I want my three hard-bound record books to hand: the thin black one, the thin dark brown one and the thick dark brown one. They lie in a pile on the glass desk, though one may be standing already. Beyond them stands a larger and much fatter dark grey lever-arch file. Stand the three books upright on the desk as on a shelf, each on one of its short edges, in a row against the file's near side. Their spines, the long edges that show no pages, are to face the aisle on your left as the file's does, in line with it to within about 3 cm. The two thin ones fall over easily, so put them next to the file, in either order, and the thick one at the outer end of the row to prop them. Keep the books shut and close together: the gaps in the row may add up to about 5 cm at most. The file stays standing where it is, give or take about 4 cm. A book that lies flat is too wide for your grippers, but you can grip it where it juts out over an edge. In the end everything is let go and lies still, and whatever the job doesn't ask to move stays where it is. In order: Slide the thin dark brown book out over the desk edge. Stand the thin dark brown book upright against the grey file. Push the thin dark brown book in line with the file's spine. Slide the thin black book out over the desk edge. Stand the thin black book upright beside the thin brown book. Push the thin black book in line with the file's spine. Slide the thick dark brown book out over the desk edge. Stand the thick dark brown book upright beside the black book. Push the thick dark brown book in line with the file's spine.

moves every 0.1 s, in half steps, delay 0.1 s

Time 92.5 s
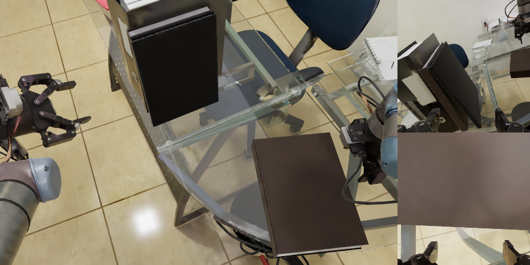C559 R600704348500600500487500599087 L441650360568545557543539418075

R506512501
R503506499
hold
hold
hold
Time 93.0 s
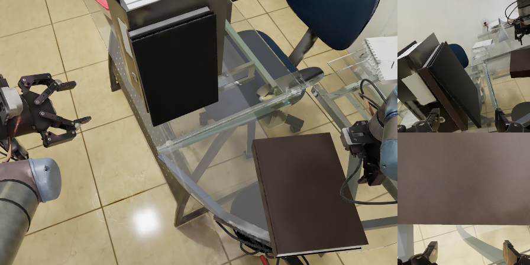C559 R601705348500600500489500599087 L441651360568546557543539418075

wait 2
L502502501
L508512502503502503500
L515526505506502505500
L525548507511504510500
L536568508516506512500
L547586508521506516500
L559602505524508520500
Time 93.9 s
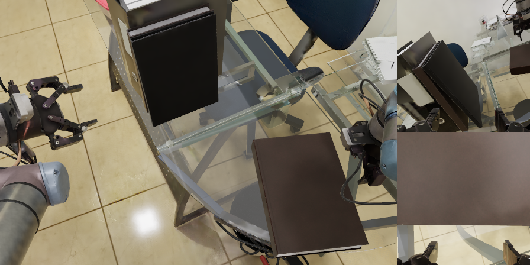C559 R600705348500600500488500599087 L445656361568545558539545420075

L570614502529508522500
L579624497533510524500
L585632489537510526500
L592634479540510527500
L595636467542510528500
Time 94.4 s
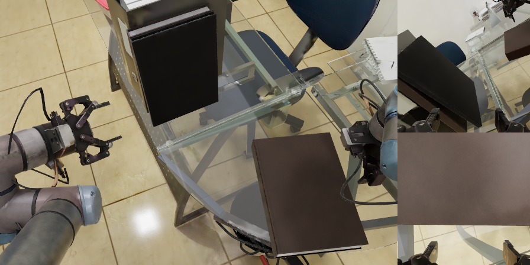C559 R600705348500600500488500599087 L455672361565544562530560426075

L596632454544510529500
L598628442546510528500
L595620429548510529500
L592610417549510527500
L586598405550508525500
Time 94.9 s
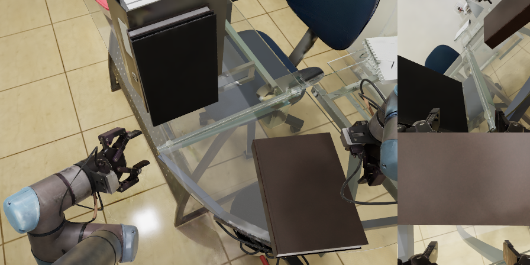C559 R600705348500600500488500599087 L471694353563537569515581443075

L579586396548508525500
L572572388549506523500
L564558382548506520500
L554546379546504519500
L546532378543504516500
